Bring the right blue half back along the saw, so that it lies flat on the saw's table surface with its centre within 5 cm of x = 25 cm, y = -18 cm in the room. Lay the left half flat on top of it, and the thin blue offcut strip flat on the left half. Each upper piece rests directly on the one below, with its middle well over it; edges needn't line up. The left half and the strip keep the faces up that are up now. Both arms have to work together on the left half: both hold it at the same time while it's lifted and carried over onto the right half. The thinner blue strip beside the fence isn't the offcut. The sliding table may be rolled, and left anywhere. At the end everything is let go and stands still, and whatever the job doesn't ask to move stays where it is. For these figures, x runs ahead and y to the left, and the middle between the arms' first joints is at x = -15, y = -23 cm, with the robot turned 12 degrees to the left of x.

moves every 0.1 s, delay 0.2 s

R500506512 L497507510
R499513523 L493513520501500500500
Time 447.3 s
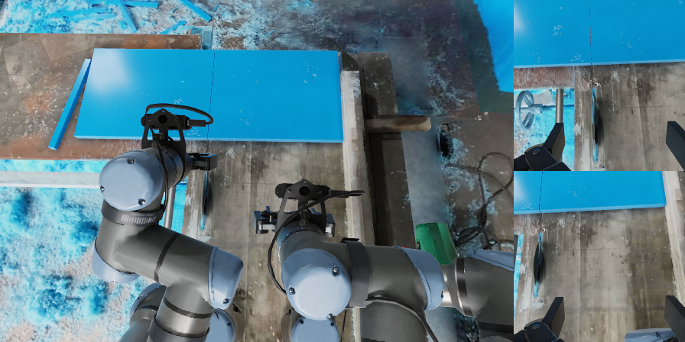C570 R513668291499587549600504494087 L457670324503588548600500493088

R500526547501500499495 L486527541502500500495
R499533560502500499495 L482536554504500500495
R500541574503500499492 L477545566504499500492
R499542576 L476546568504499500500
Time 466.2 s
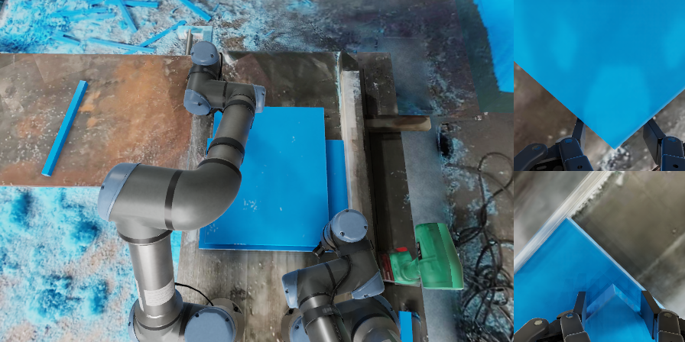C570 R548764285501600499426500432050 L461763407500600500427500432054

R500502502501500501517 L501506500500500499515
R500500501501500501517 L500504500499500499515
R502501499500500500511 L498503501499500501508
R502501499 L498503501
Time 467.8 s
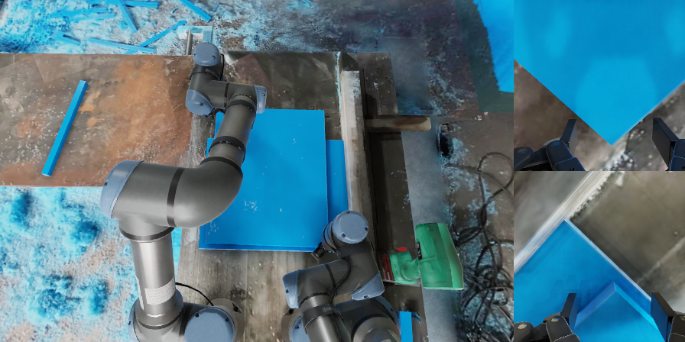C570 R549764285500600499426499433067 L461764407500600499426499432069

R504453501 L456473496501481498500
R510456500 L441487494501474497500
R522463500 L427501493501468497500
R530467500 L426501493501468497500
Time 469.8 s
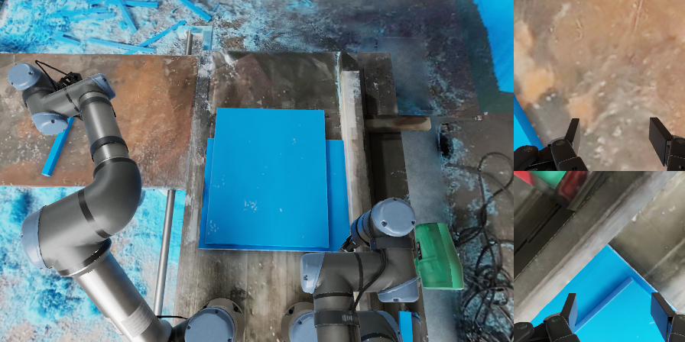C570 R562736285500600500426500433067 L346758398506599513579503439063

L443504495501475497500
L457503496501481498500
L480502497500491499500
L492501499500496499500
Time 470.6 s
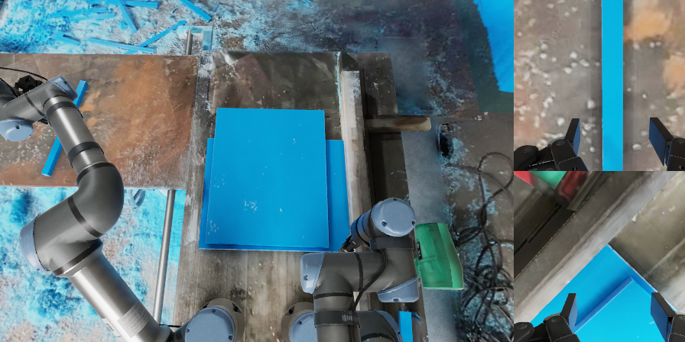C570 R562736285500600500426500433067 L315760396503599517598500482063

L500507500
L500515500
L500521500
L501521500500501500500
L501518500
L501516500
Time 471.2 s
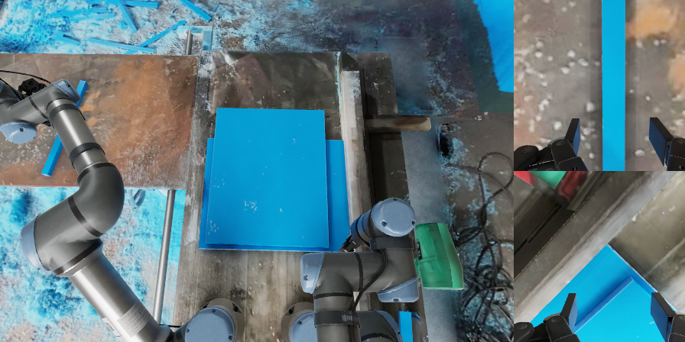C570 R562736285500600500426500433067 L315765396504599517598500482063

L500514500
L500514500
L500509500500500500460
L501505500500500500460
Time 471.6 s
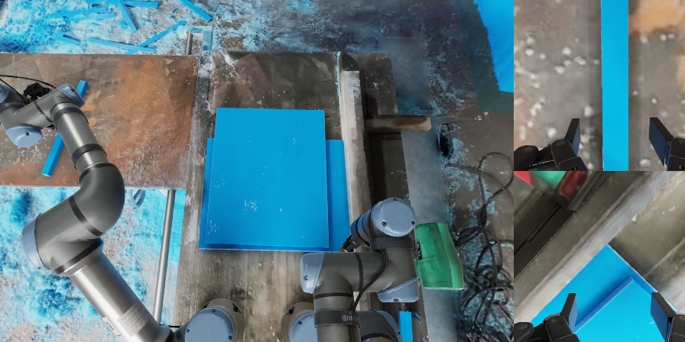C570 R562736285500600500426500433067 L315770396504599517598500481063

L501501500500500500460
L501500500500500500460
L500499500500500500472
L500499500500500500476
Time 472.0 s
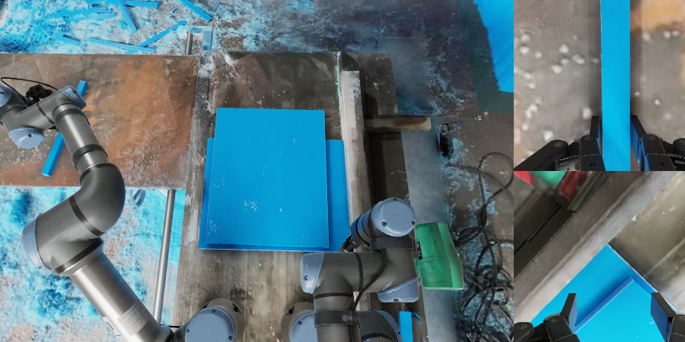C570 R562736285500600500426500433067 L315772396504599517598500481026

L500499500500500500476
L500499500500500500476
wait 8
L500488500
L500475500
L504463499
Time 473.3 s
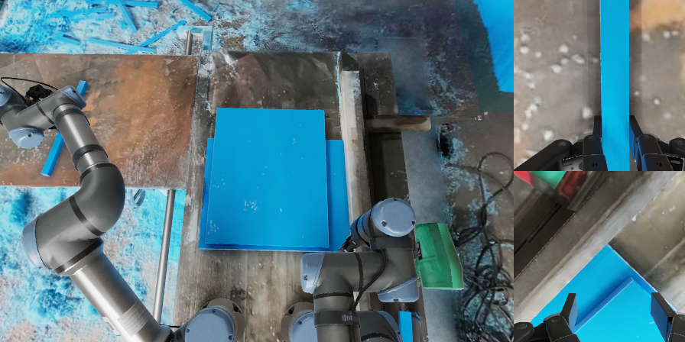C570 R562736285500600500426500433067 L315772395504599516598499481024

L509461497
L529469493
L546479489500499500490
L565490485
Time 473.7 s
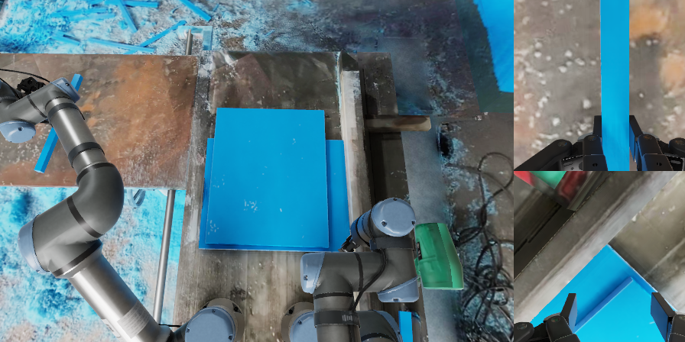C570 R562736285500600500426500433067 L317760395504599517598500481024

L573494483500498501490
L579499481
L579499481500498500490
L578499482500498500490
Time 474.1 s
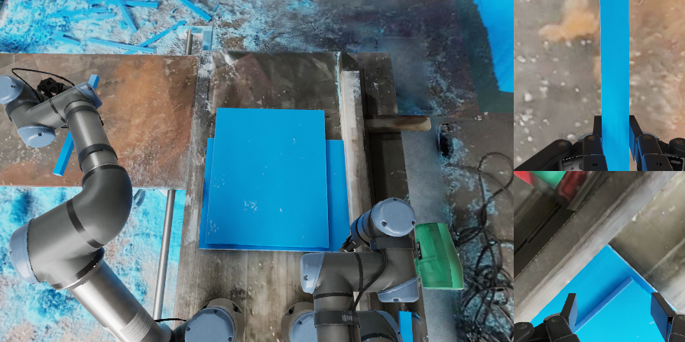C570 R562736285500600500426500433067 L340756389503599517598500483024

L579499482
L579499482500498500490
L579500481
L579500481500498500490
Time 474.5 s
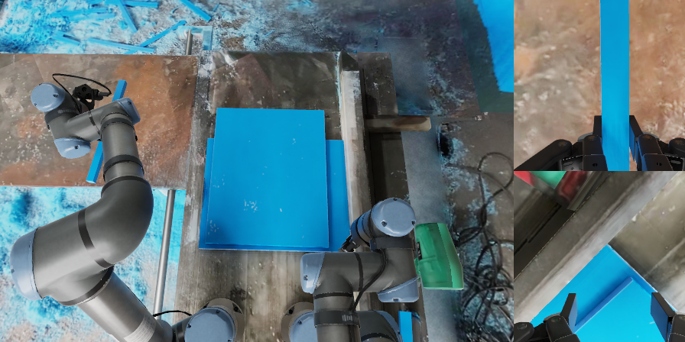C570 R562736285500600500426500433067 L368755382502599517599500485024

L579499481499498500490
L579499481
L578499482500498500490
L579500481
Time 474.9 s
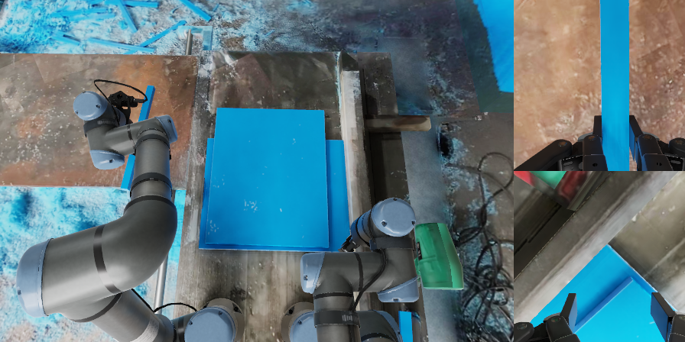C570 R562736285500600500426500433067 L393755375502599517599500487024

L578500481500498500490
L579500481
L578500481500498500490
L579500481500498500490
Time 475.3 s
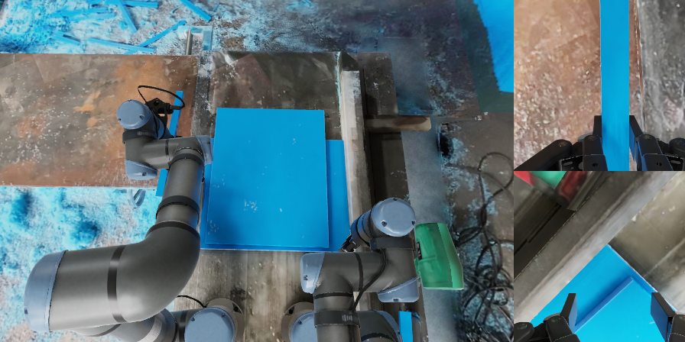C570 R562736285500600500426500433067 L424754367502599517599500490024

L578500481
L578500481500498500490
L578500481
L579500481500498501490
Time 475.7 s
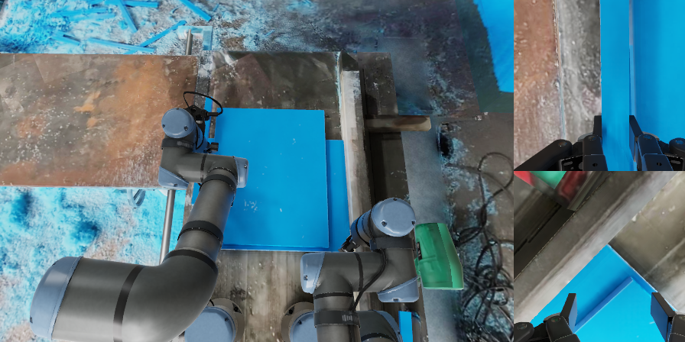C570 R562736285500600500426500433067 L449754361502599517600499492024

L578500481500498500490
L570501482
L561501484499498500490
L539505490
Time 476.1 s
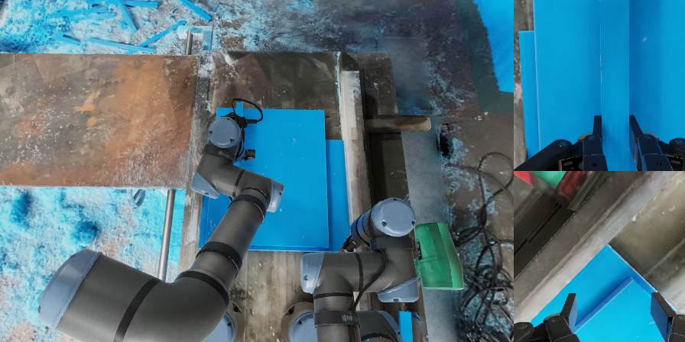C570 R562736285500600500426500433067 L477753354501599517600500494024

L522508494
L507513498
L504516498
L501518498
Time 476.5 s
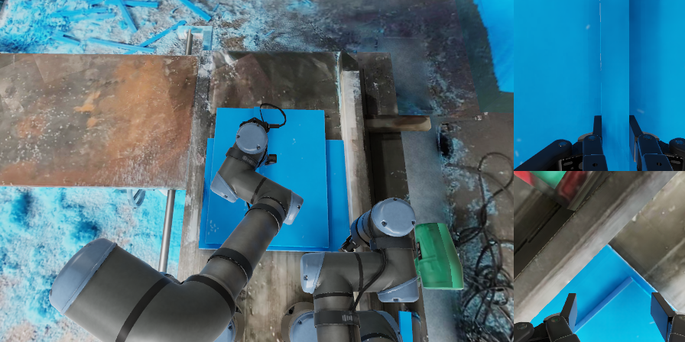C570 R562736285500600500426500433067 L494754350501599517600500496024

L500518499
L500512499500500500526
L499507499500500500526
L499502499500500500526
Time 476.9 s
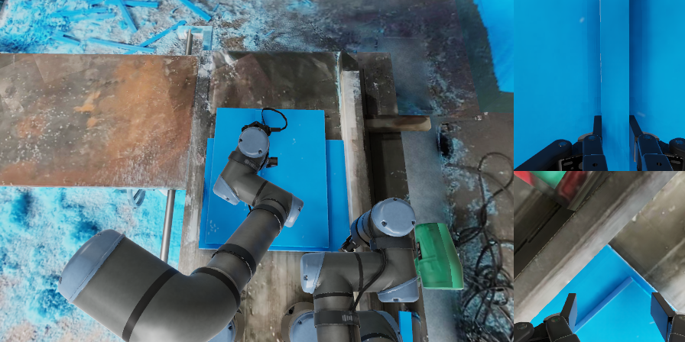C570 R562736285500600500426500433067 L495759349501599517600500496024

L499502499500500501517
hold
hold
hold
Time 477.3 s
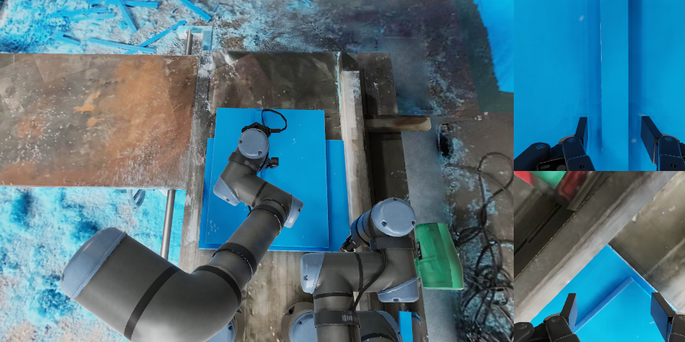C570 R562736285500600500426500433067 L495760349501599517600500496050

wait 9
L500489500
L500478500
L497459501
L493449502
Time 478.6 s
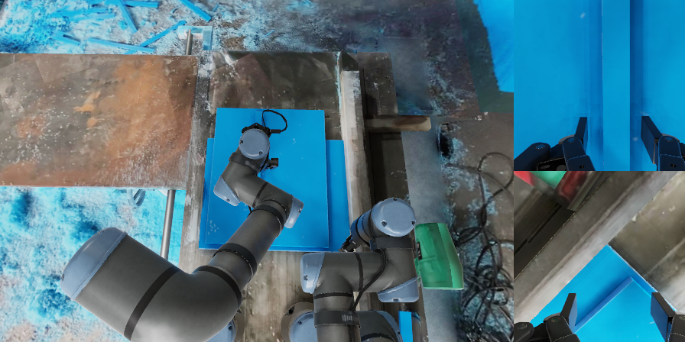C570 R562736285500600500426500433067 L495761349500599517600501496050

L480446502
L469450502
L468462502
L474470502
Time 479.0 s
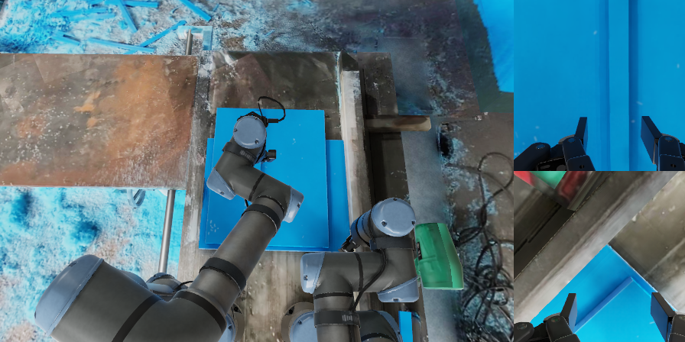C570 R562736285500600500426500433067 L490743349500599517600501496050

L486485502
L493492501
L500498501
hold
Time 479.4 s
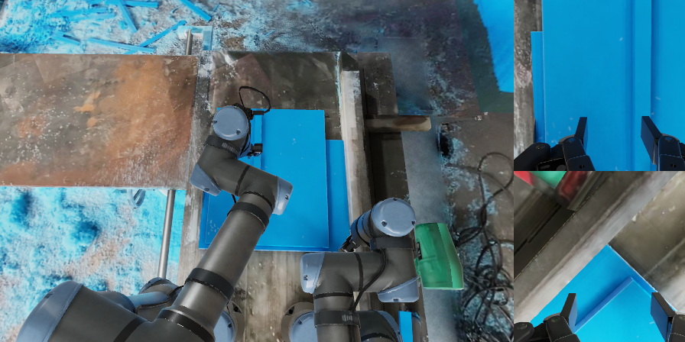C570 R562736285500600500426500433067 L482734350500599517600501496050

hold
hold
hold
hold
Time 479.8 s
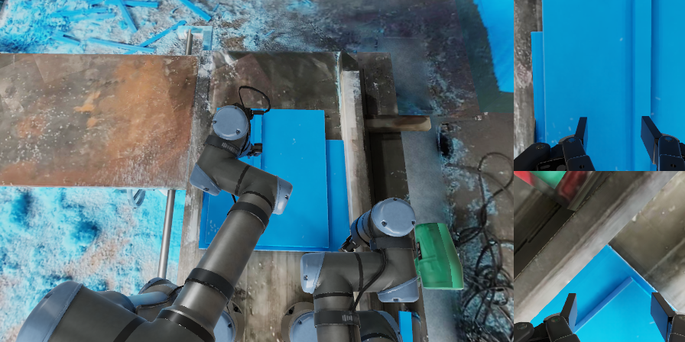C570 R562736285500600500426500433067 L482734350500599517600501496050

hold
hold
hold
hold
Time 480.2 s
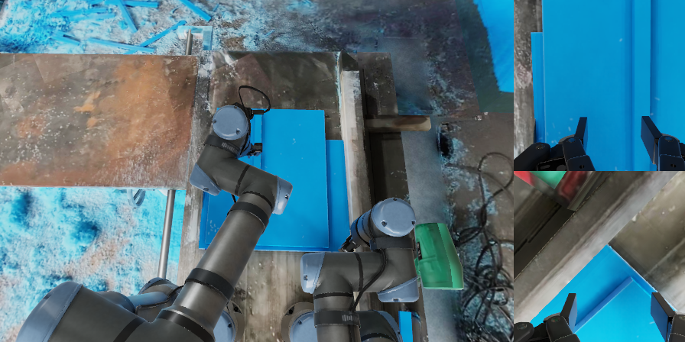C570 R562736285500600500426500433067 L482733350500599517600500496050

hold
hold
hold
hold
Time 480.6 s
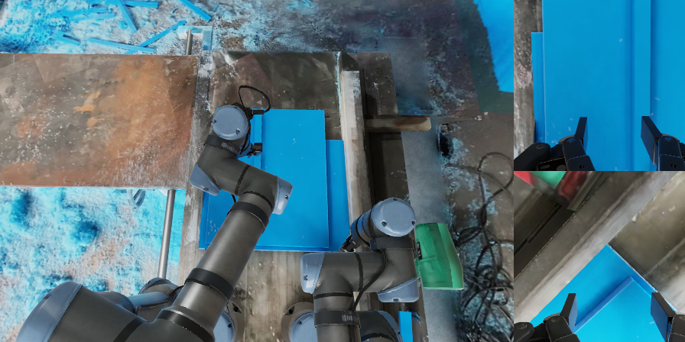C570 R562736285500600500426500433067 L482733350500599517600500496050

done
